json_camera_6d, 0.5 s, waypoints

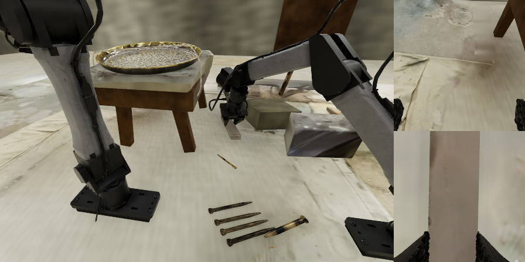R 142 -34 758, -2 60 80, 100 -3 5, 37. L -421 -245 550, 11 7 99, 99 9 -12, 94. Camera 385, 1 -86 -51
{"right": {"position": [0.142, -0.034, 0.758], "rotation": [-0.059, -0.796, 0.602, 0.998, -0.034, 0.053], "gripper": 0.037}, "left": {"position": [-0.421, -0.245, 0.550], "rotation": [0.101, -0.993, 0.060, 0.988, 0.093, -0.119], "gripper": 0.094}}

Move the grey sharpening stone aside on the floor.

{"right": {"position": [0.140, -0.052, 0.751], "rotation": [-0.052, -0.814, 0.579, 0.998, -0.022, 0.059], "gripper": 0.000}, "left": {"position": [-0.421, -0.245, 0.550], "rotation": [0.101, -0.993, 0.060, 0.988, 0.093, -0.119], "gripper": 0.094}}
